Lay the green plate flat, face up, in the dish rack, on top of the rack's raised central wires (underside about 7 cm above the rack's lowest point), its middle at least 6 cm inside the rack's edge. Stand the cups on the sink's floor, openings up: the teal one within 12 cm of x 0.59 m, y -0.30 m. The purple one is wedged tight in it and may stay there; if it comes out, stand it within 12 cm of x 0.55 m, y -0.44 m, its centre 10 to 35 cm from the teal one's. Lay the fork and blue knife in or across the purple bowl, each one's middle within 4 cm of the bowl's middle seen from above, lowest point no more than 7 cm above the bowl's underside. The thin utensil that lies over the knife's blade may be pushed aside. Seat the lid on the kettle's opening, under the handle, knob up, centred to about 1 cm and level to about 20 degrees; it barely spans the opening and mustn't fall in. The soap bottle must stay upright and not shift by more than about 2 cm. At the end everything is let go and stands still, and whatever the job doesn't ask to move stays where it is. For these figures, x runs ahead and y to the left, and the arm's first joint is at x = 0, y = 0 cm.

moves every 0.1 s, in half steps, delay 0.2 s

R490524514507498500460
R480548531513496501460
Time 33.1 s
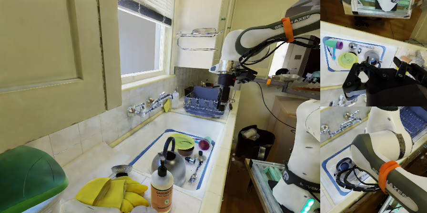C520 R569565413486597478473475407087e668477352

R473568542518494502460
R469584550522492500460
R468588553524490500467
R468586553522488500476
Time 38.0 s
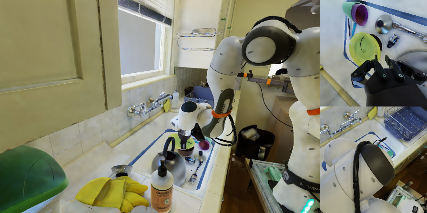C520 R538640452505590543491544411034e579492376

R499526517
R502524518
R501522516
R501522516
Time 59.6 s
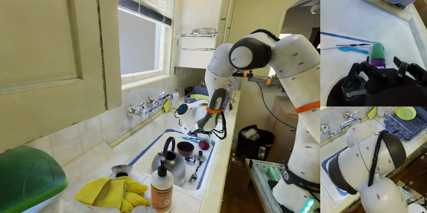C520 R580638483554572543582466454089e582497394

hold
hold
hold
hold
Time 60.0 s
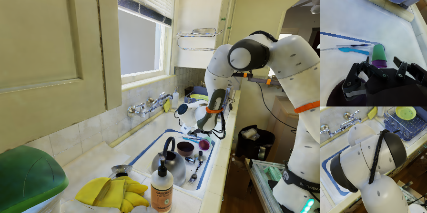C520 R580639484554572543582466454089e582498395

R503498498
R503498498
R503498498
R503498498
R503498498
R503498498
R511518502
R521536505
R519536507
R520544508
R517544510
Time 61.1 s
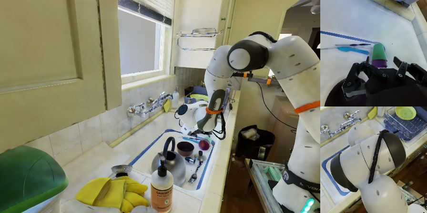C520 R581641484555573542582465454089e582500396

R514542514
R508532516506502501500
R507528517506502501500
R504524517506502501500
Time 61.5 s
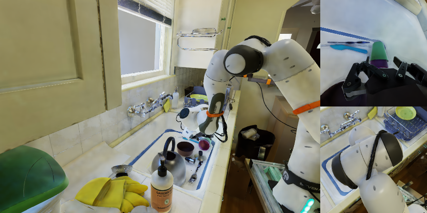C520 R584647484555573541581464455089e580503398

R506522516505500504500
R506524516
R507524514
R507522514
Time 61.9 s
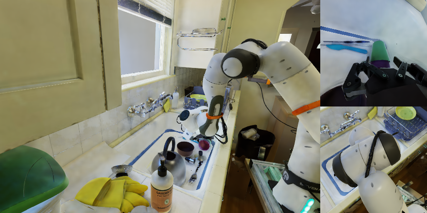C520 R585650484555573540581464454089e579505399

R504518514
R502512513506500501500
R499508513506500501500
R497504514506500501500
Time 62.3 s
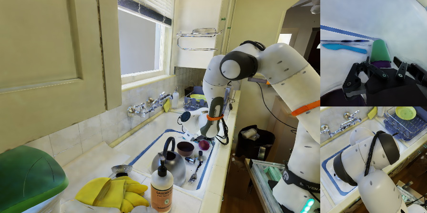C520 R587652484555573540581464454089e578507400

R499504513
R498504511
R499504510
R500504507
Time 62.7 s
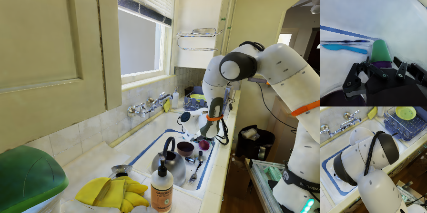C520 R586652485555573541581465453089e578507400

R499502503
hold
hold
hold
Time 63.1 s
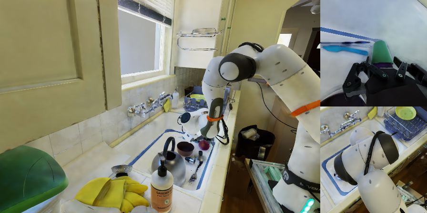C520 R587653486555572542581466453089e578508401

hold
R499500498500500500460
R499500498500500500460
R499500498500500500460
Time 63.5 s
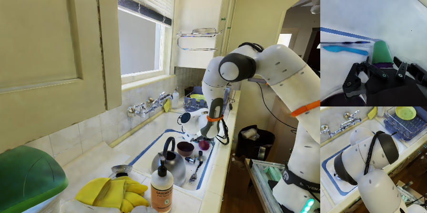C520 R586653486555572542581466453086e578508401

R499500498500500500460
R499500498500500500460
R499500498500500500460
R499500498500500500460
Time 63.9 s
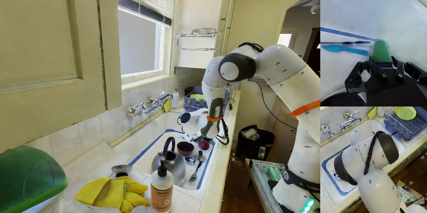C520 R586653486555572542581466453074e578508401

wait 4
R495470496493502504490
R489440495487504506490
R486412493481508511490
R486388490475510512490
R497406488478508510490
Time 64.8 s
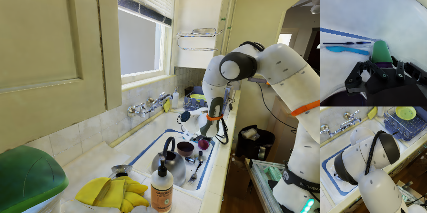C520 R584650487553575540582467453074e581505401

R505434482482504505490
R512466475487502502490
R513488469489500498490
R510496472491500497490
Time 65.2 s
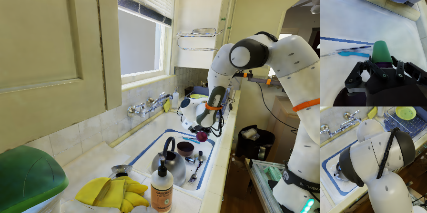C520 R582638489550579535582469452074e587498400

R509494477491500497490
R508490483492500498490
R506488491
R505490497
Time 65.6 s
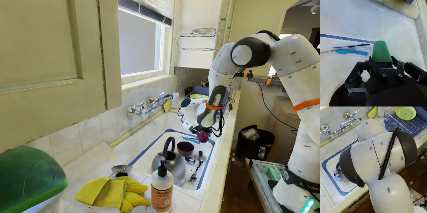C520 R583639486551580532582466453074e588496400

R502494499
hold
hold
R498504501
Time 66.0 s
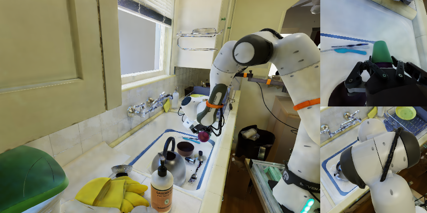C520 R584637485551580531582466454074e589495399

R499504503
R499504503
R499504503
R499504503
R499504503
R499504503
R499504503
R477490487496506508490
R456476470490510514490
R436462459485512520490
R428446454482512524490
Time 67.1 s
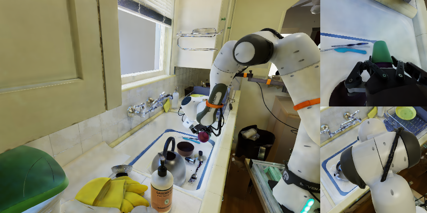C520 R582638483550582528581467452074e590494399

R427438452481512525490
R432436452481514525490
R433440451481514525490
R432442449481514525490
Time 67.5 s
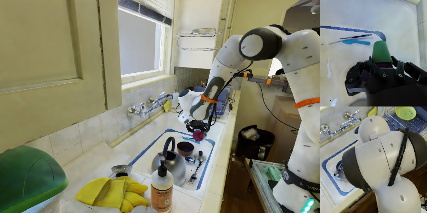C520 R570632476541590516581472449074e594490397

R432446449481512525490
R428450450480512528490
R426456451480514528490
R437464460482512524490
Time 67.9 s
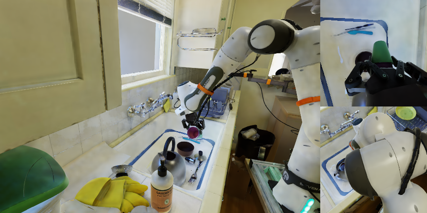C520 R559625468529596503580478445074e598486395

R433474465480514528490
R426484465478514532490
R443490476482512524490
R441500480482512527490
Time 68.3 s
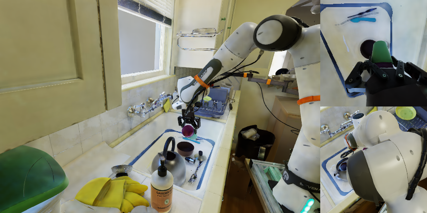C520 R546621460512599490578485440074e601484394

R432510481478512529490
R418526482476514536490
R411540490473516539490
R410556498473516539490
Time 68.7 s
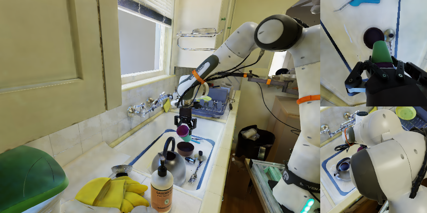C520 R538620455497598480576489436074e602486396

R410566505475518541490
R433556511483512528490
R433558511484512530490
R427558510482514531490
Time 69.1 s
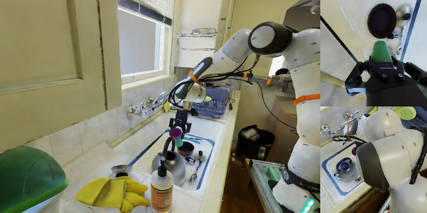C520 R526627453476591467572493431074e601491403

R439546510488510525490
R447554511488510522490
R453556512492508520490
R455558508492508520490
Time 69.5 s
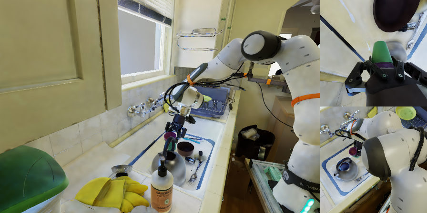C520 R518632452463584461568496427074e600498411

R462556508494506516490
R473552511497504509490
R483548511499504506490
R488542511
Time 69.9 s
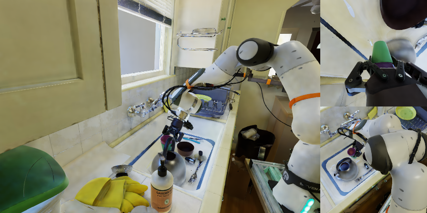C520 R513638452455579458566498425074e600503416

R491538508
R494536509
R496536508
R496536508
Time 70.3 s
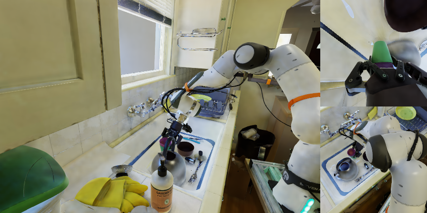C520 R512642452454578458566498424074e599507418

R497532507
R497528507
R497522507
R498520508
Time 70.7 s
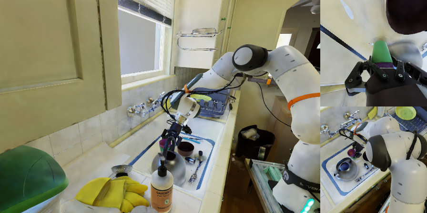C520 R511644452453578458565498424074e599508419

R498518508
R499518506
R501516504
R499512503
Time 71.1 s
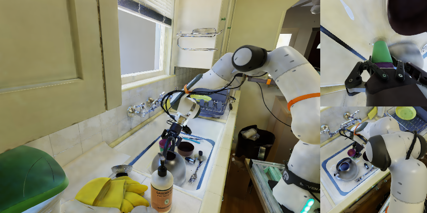C520 R511645453453578459565499424074e599509419

R498506501
hold
hold
hold
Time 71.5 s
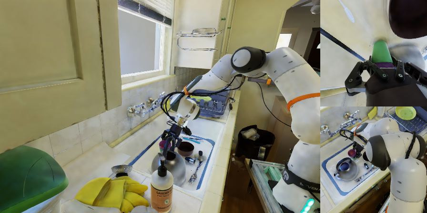C520 R511647453453578459565499424074e598510420

hold
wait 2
R502500499500500500515
R502500499500500500515
R502500499500500500515
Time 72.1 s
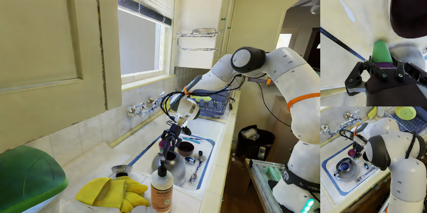C520 R511646453453578459565499424074e598510420

R502500499500500500509
hold
hold
hold
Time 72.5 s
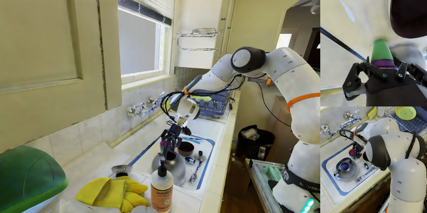C520 R511646453453578459565500424088e599510420

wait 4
R512480507
R522460514
R534432525
R546410532
R565394521499502498500
R579388510501508494500
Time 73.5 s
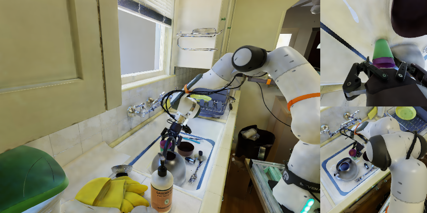C520 R512641457452578461565501424088e600507418

R583418469504516488500
R577450432506526484500
R568478411508530483500
R565496399511532481500
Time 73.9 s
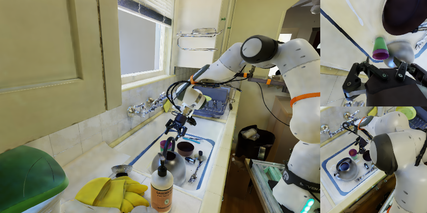C520 R520629459450580466560503420088e605497412

R562500396513534479500
R558496403514532481500
R565496413514538478500
R570496422516542477500
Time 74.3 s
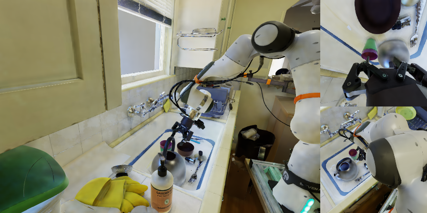C520 R527631445452585478547504412088e606488403

R577502453512546475500
R577504482509550474500
R570506525504548478500
R560508556501546480500
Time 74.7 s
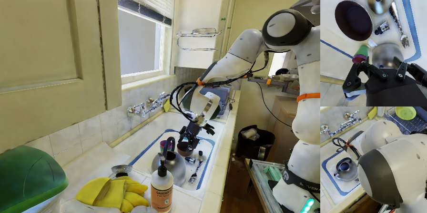C520 R537633437460591494528506404088e606483395

R548510569499540484500
R545512578497538485500
R540516581496536483500
R535522585496536483500
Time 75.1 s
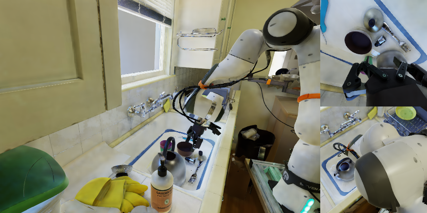C520 R548635446469595503506505400088e604483394

R530526588494536484500
R529532586493536486500
R530534588493536486500
R531534590493538483500
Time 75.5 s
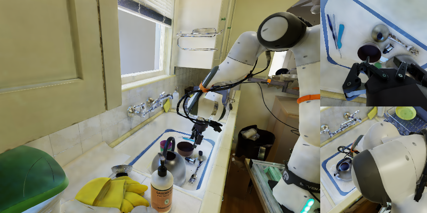C520 R555637458478597507490505401088e601485395

R532534591493538483500
R530534591493536483500
R531534593493536483500
R535536595492536481500
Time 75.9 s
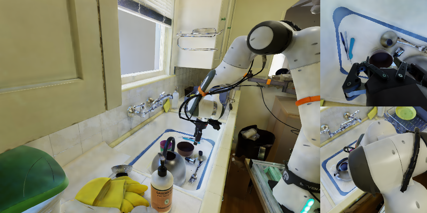C520 R561640469485599508475504403088e597489398

R534534590495534482500
R523530571496526483500
R518528560496522486500
R516524552496520486500
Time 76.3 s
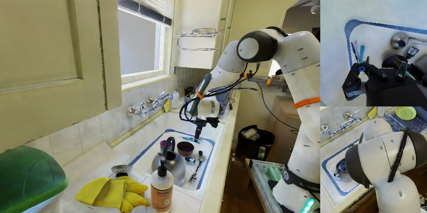C520 R568644482494600508459505409088e592495401

R513520549497520488500
R514518546497518488500
R511516538498514489500
R510514532496512491500
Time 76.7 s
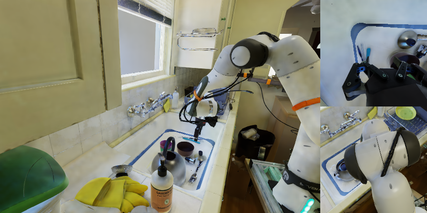C520 R570646487498600507453505412088e589498403

R509512528496512491500
R511510527496512491500
R511510527496510491500
R509510525496510491500
